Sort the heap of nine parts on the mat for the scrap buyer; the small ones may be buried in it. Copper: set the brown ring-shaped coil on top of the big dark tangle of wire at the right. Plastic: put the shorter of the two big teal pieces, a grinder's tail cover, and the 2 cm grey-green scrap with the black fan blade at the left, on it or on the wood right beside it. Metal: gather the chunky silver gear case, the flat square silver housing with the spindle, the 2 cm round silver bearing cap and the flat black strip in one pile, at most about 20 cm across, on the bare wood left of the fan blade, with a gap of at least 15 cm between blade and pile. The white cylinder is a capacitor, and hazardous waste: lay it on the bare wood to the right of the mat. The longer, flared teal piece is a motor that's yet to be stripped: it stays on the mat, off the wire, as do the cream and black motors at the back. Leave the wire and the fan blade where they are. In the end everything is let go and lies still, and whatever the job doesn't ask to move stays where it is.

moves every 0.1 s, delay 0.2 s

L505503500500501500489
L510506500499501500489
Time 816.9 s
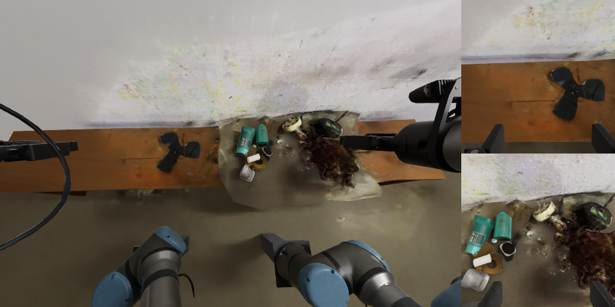C569 R584588294501589546600499499087 L402583290496587549600504500087

L522514500498502500489
L530519500497503500500
L545529500496505500500
L554533501495506499500
L560538501495507499500
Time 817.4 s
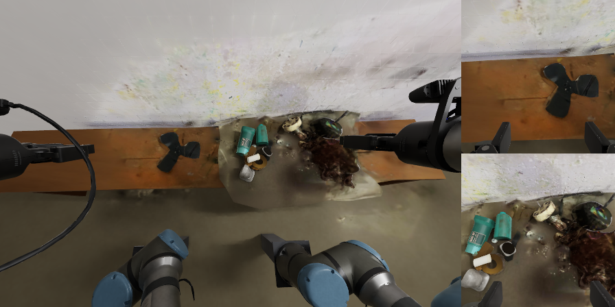C569 R584588294501589546600499499087 L411589290498588547600504497076

L559537501495506499500
L559538500495506500500
L560538500494506500500
L560539500494507500500
L560538501494507499500
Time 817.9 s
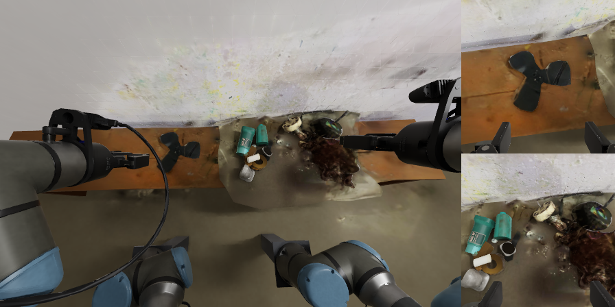C569 R584588294501589546600499499087 L437605290503592540599502487076

L559538501494507499500
L559538501494506499500
L560539500495506500500
L560538500495506500500
L560538500495507500500
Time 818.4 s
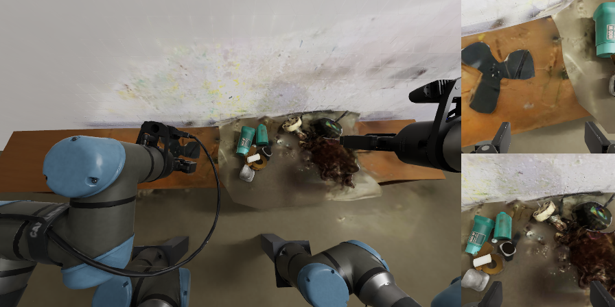C569 R584588294501589546600499499087 L462621290507595531597500477076

L559538500494507500500
L559537501495507499500
L559537501495506499500
L560537501495506499500
L561537501494506500500
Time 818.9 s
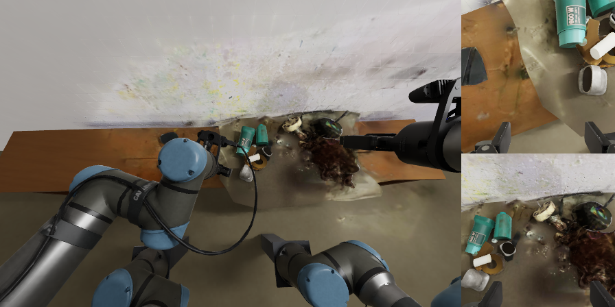C569 R584588294501589546600499499087 L492640290511597521594497467076

L558539501494507500500
L555540501495507499500
L539541502497505499500
L526541503
L512533503
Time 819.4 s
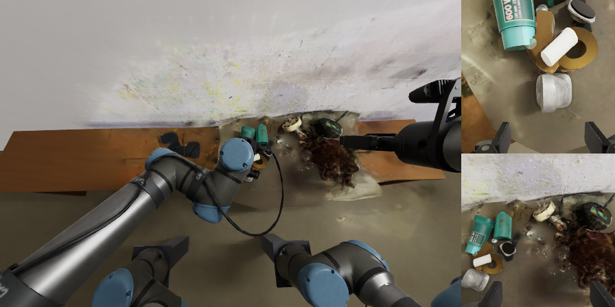C569 R584588294501589546600499499087 L517658290513598512590493458076

L507526502
L502512501
L501506500
hold
hold
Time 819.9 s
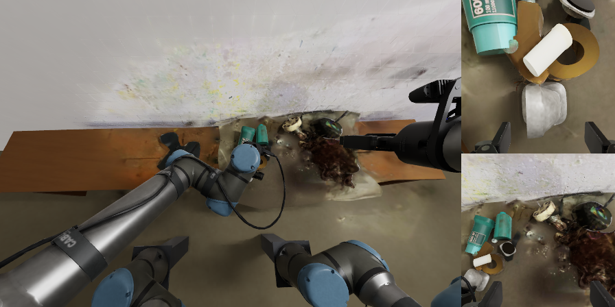C569 R584588294501589546600499499087 L523669291514598511590492457076

L501511501499498500500
L501522502499495500500
L502531503499496500500
L503531503
L504526503
L503521502
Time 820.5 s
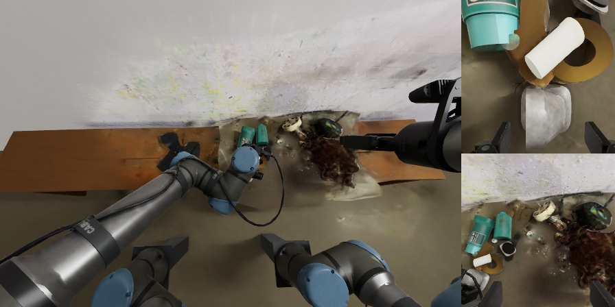C569 R584588294501589546600499499087 L523675292513598511592492461076

L502516501
L502515501
L502510500500500500460
L501505500500500500460
L500501500500500500460
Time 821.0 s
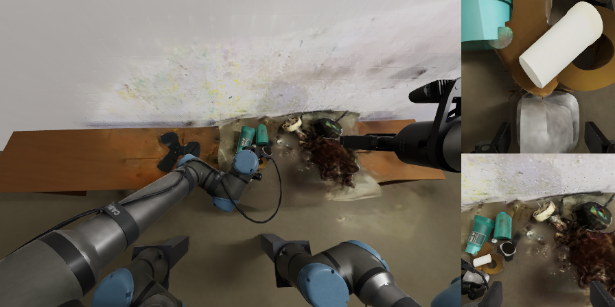C569 R584588294501589546600499499087 L524685293513598511592492461076

L500500500500500500460
L498498499500500500460
L499500500500500500460
L498499498500500500460
L498499498500500500460
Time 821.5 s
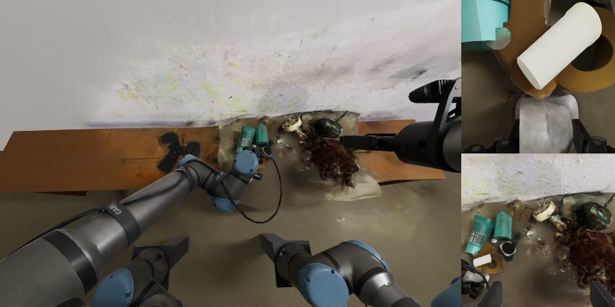C569 R584588294501589546600499499087 L525685293514598511591492460053

L499499499
hold
hold
L499491498
L498483496
R495507502499504501464 L497472494
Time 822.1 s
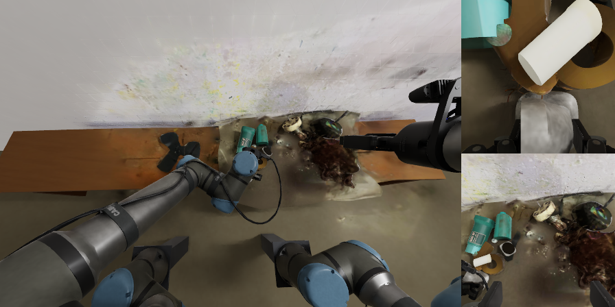C569 R584588294501589546600499499087 L524685292514598511591492460052

R490513503498507502464 L497467494500500500460
R477529507495516504464 L483462496500499500460
R469540510493522505479 L468460498500499500460
R459552513490528507494 L447475506501498500490
R458555513490530507500 L438489511
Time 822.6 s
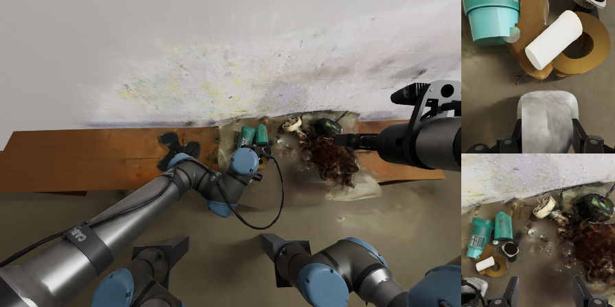C569 R579594295504590543599502486054 L520672290513599511592492461049

R455557514490531508500 L431501515500497499490
R455557513490531508500 L431499515
R455557514490531508500 L431500515500497499490
R455557513490531508500 L431500515
R455557513490531508500 L431500515500497500490
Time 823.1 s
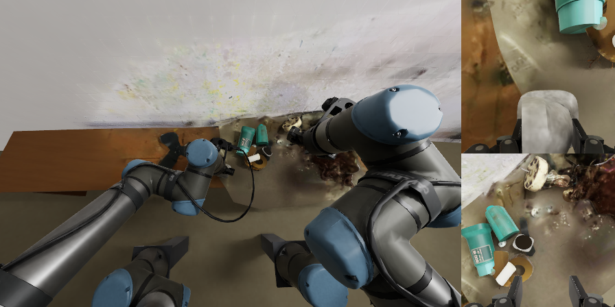C569 R560619301509597525581507442051 L491668295513598511593491464049

R454557513490531508500 L431500515
R456557513490531508500 L431500515500497500490
R458557512490530508500 L431500514
R471553509493520505500 L431500514500497499490
R482550506496511503500 L431500514
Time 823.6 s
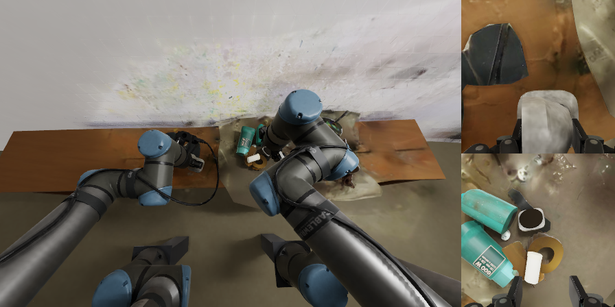C569 R539645308504600506542503409051 L459668302513598512594492468049

R494537502 L431501515501497499490
R496528500 L430500516501497500490
R499513499 L430501516500497500490
R499506500 L430500516500498500490
L431501515500498500490
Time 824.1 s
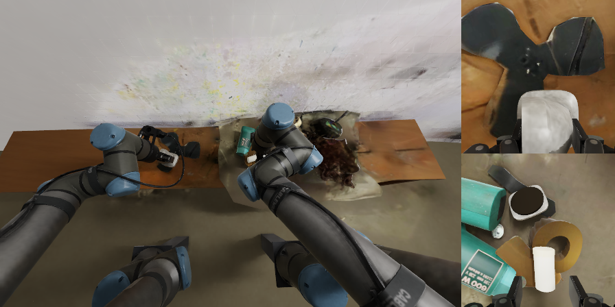C569 R533663310500600500529500404051 L428669309513598513595491472049

L431500515500497499490
L431501515
L430501516500498499490
L430501515501498500490
L430500515501497500490
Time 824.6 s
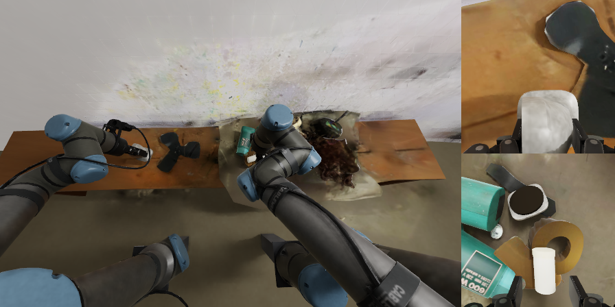C569 R533664310500600500529500404051 L396669316513598513596490475049

L430500515
L430501516500497500490
L435505514
L440508513500497500490
L462521508
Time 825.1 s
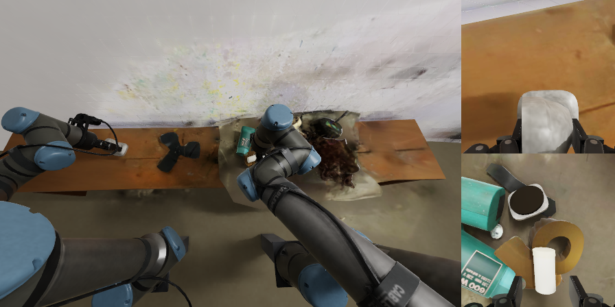C569 R533664310500600500529500404051 L367669322513598514597490478049

L481531504
L497532501
L498525500
L499518500
L500516500
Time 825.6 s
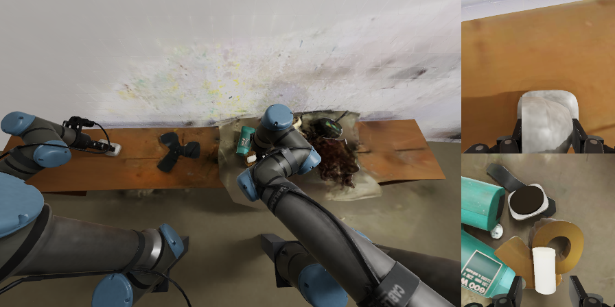C569 R533664310500600500529500404051 L352680326513598514598490481049

L500509500500500500517
L500504500500500500517
L500501500500500500517
L500500500500500500512
hold
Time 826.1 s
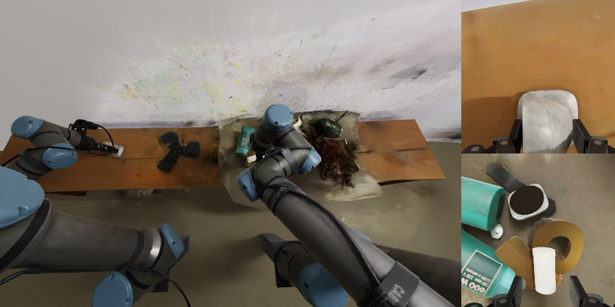C569 R533664310500600500529500404051 L351684326513598514598490481060

hold
R500511500 L499492499
R500522500500501500500 L498485499
R500527499 L496472498
R501523499 L495466497
R501518499 L494466496
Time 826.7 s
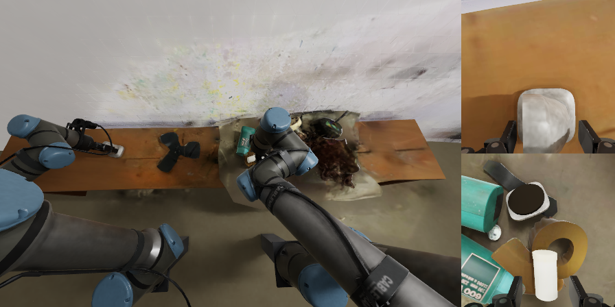C569 R533669310500600500528500404051 L351681325513598514598490481065

R501516500 L495471497
R501510500500500499460 L496479498
R501505500500500499460 L497484499
R501501500500500500460 L498492499
R501501500500500500464 L498495500
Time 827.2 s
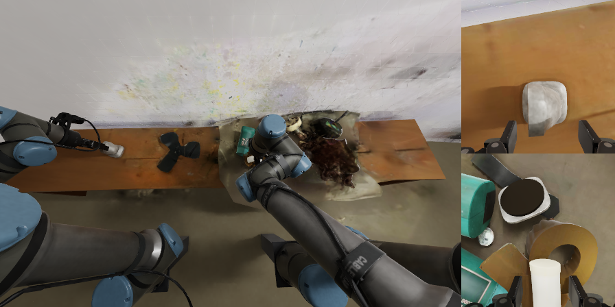C569 R533676310500600500528500404043 L350670324513598514598490481065

R500501500500500500471 L499498500
R501501499500500500471 L499498500
R501501499500500500471 L499498500
L499498500
hold
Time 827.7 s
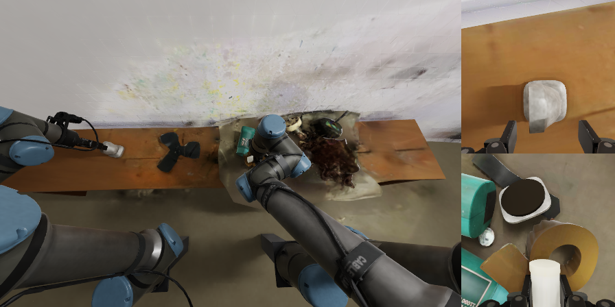C569 R533676310500600501528500404029 L350668324513598514598490481065

hold
hold
R501492499 L511494500499499500471
R501484499 L522489500499498500471
R500471501 L542479499499495500472
R500465501 L553475498499494501488
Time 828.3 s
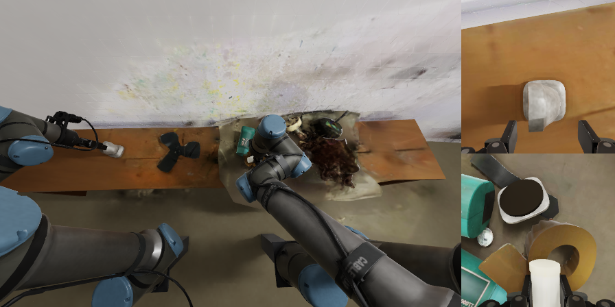C569 R533675309500600500528500404029 L351667323513598514598490481057

R521468503500499500490 L564472497498492501500
R541475504501498499490 L566475497497492501500
R562488506501496499490 L569479496497492500500
R566496506501496499490 L570482496498493501500
R572503506500495499490 L571488496498493501500
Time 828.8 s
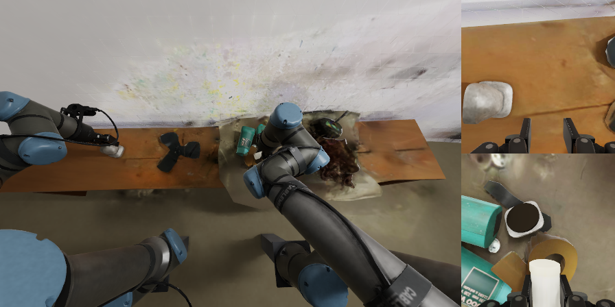C569 R542662310501600500529500404029 L376655322510599512599491492036

R571503507501496499490 L571492497498492501500
R571503507501495499490 L571497497498492501500
R571504506501496499490 L571499496498492501500
R571504506501496499490 L572501496498493501500
R571503507501496499490 L572502496498492501500
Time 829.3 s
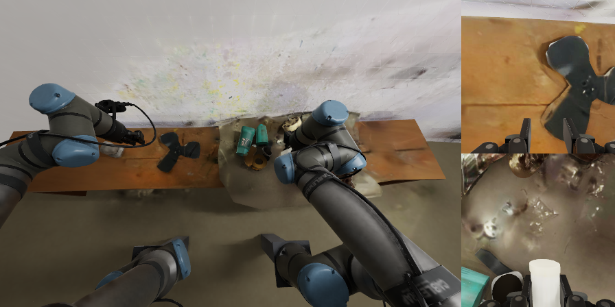C569 R574663313503600501536500407029 L408651321507599510600492505036

R570503507501495499490 L572502496498493501500
R571503507501495499490 L571502496498492501500
R571504506501496499490 L571502497497493500500
R571504507501496498490 L572503497497492501500
R571504507501496498490 L572503497497493501500
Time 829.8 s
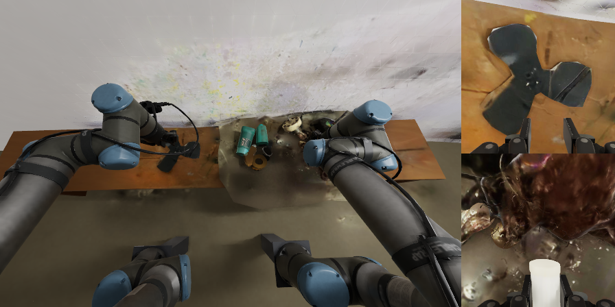C569 R606665315504600503543501410029 L441651319504600508598494517036

R571503507501495498490 L572503496498492501500
R571503506501495499490 L571502496498492501500
R571504506501495499490 L571502496498492501500
R571504506501496499490 L571503497498493501500
R571504506501496499490 L571503497498493501500
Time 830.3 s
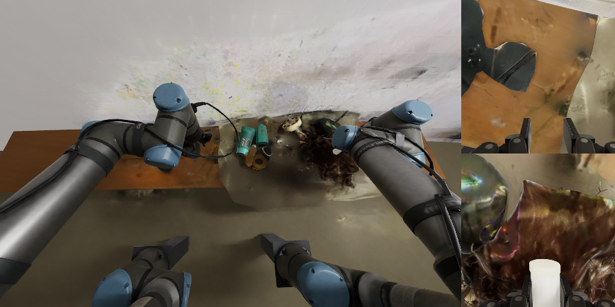C569 R638667318506600504549501413029 L473651317502600505596496529036

R570503506500496499490 L571503496497493501500
R571504506500495499490 L572503496497492501500
R571504506500495499490 L570505496497492501500
R571504506501495499490 L569507496498492501500
R570504506501496499490 L551520497498495501500
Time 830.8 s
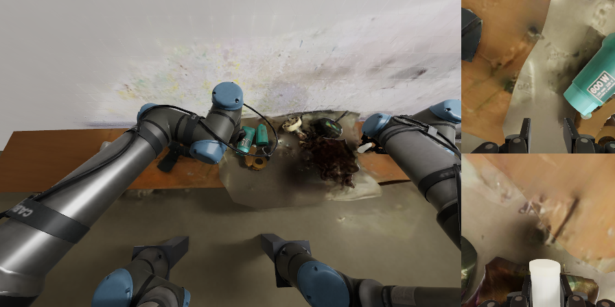C569 R670669320507600505555500417029 L506652315500600502591499541036

R570504506501496499490 L535531497499497500500
R571504505501496499490 L515533499
R571504506501495499490 L507526498
R564509505501496499490 L501515499
R558513505500496499490 L500508498
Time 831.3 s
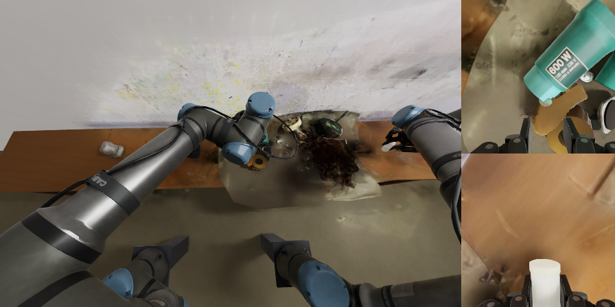C569 R703671323508599507561501421029 L524661315500600500589500546036

R535524502 L501503499
R518532501 L501502499
R503532499 L501502499
R502525499 L501502499
R501518499 L501502499
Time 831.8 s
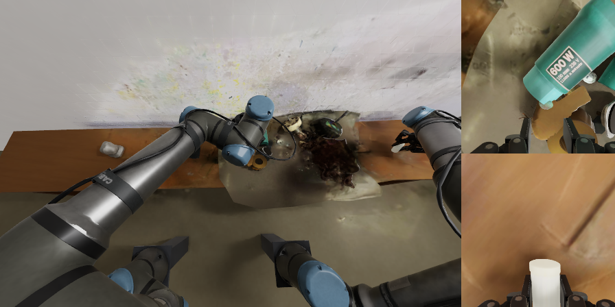C569 R721678324509599508564500423029 L524663315500600500589500546036

R501516499
R501510499500500500514
R500504499500500500514
R500501499500500500514
R500501499500500500510
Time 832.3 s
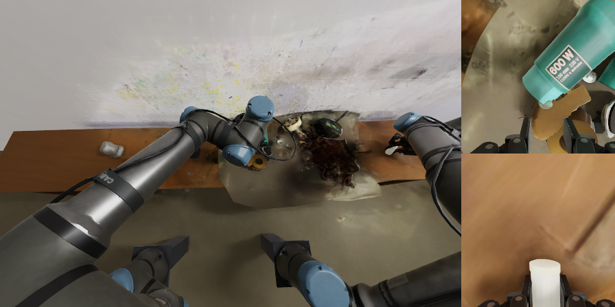C569 R721687324509599508564500423031 L524664314500600500589500546036

hold
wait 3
R500491499 L500510500
R499482499 L500519501
R498468498 L500524501
R497461498 L500521501
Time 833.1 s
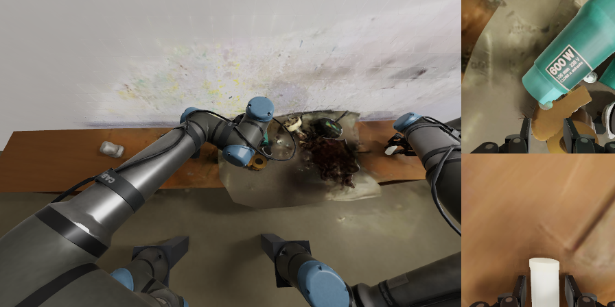C569 R721686324509599508564500423043 L524666314500600500589500546036

R497461498 L499516500
R497465498 L499513500
R498474500 L499511500
R498480500 L500511501
R499490501 L500507501500500500464
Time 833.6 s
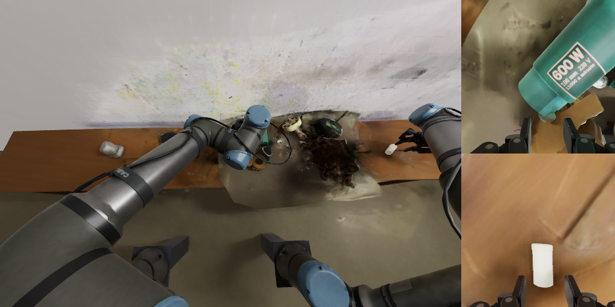C569 R720672322509599508564500423043 L524674314500600500589500546036

R499494501 L500503501500500500464
R500497502 L499500500500500500465
R500497502 L499500500500500500482
R500498501 L499500500500500500482
L500499501500500500482
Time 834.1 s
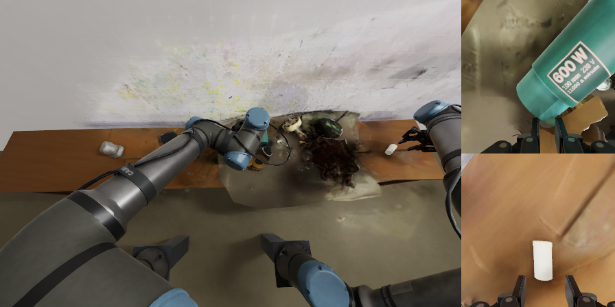C569 R719668322509599508564500423043 L524676314500600500589500546018

hold
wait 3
R488497499500498500528 L502492497
R476494498500497500528 L503485493
R455488496499493500528 L506475489
R444485494499491500516 L507471487
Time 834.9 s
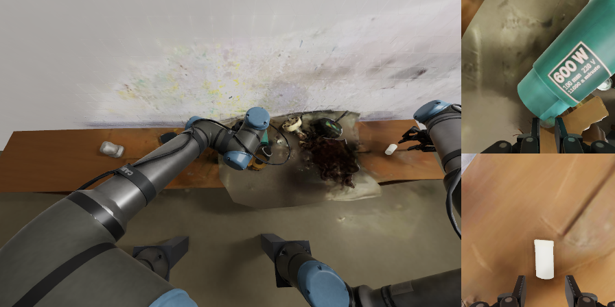C569 R717668322509599508565500424049 L524675314500600499589501546018

R433484493499489500500 L491470487500504500490
R432485493499490500500 L474472487500507500490
R430488493499490500500 L449487493500512500490
R431490493498490500500 L437500498501513500490
R430493493499489500500 L428510502501515500490
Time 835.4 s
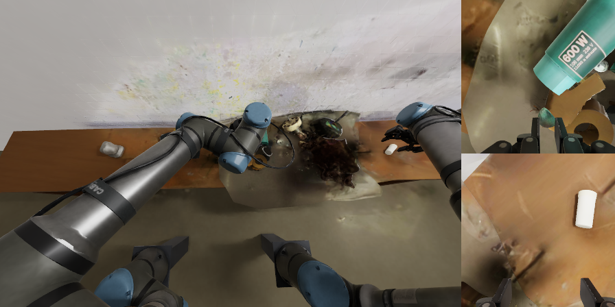C569 R690661320508599508575499434071 L519663309500600499591501541018

R430495493498489501500 L429509502501515500490
R430498493499489501500 L430509503500515500490
R429499493499490501500 L430509503500515500490
R429501493499490500500 L430509502500515500490
R429501493499490500500 L429509502500515500490
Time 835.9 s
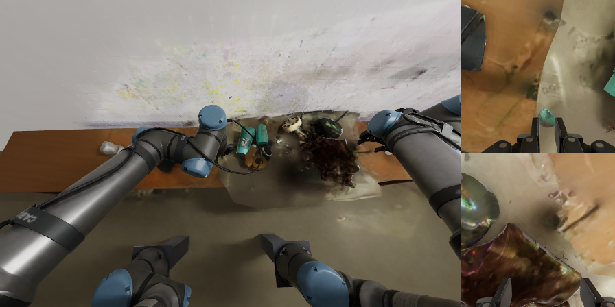C569 R661659317506600506584499446071 L491666309500600500598500521018

R430502493498490500500 L429509502500515500490
R429501493499490500500 L429510502500515500490
R429501493498490500500 L435513502501514500490
R430501492499489500500 L441515502501513500490
R430502492498489500500 L464525501500508500490
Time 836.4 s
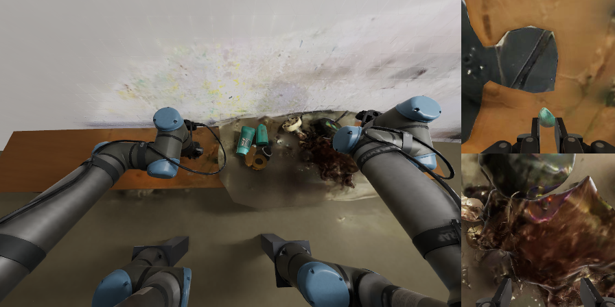C569 R625659314504600505592498462071 L456672311500600500600500495018

R430502492499489501500 L482533500500504500490
R429501493498490501500 L497533499
R429501493499490501500 L498525499
R429501493498490500500 L500518499
R429502492499490500500 L500517499
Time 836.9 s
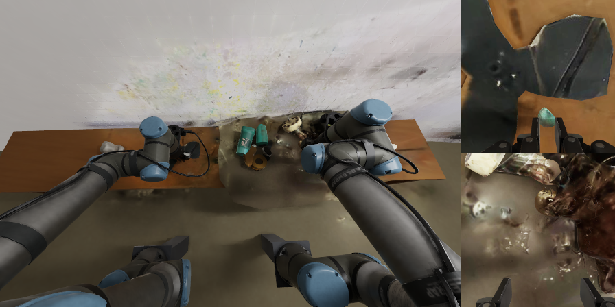C569 R592659311503600504598498478071 L443683312500600501599500485018

R429502492498490500500 L500510499499500500514
R429502492499489500500 L500505499499500500514
R429501493498489500500 L500500499500500501514
R429501493498490501500 L500500500500500501507
R430504493498490501500
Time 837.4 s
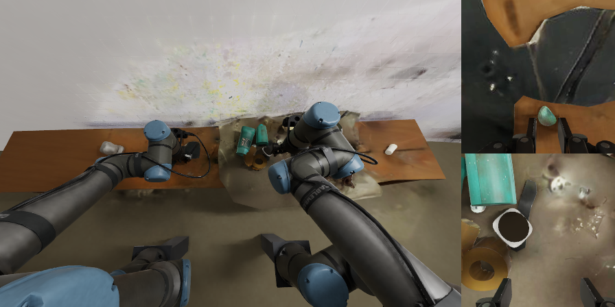C569 R560660308502600502600498495071 L443688312500600500599500485029

R432506493499490500500
R449519495499492500500
R466530497499495500500
R487532498
R495525499
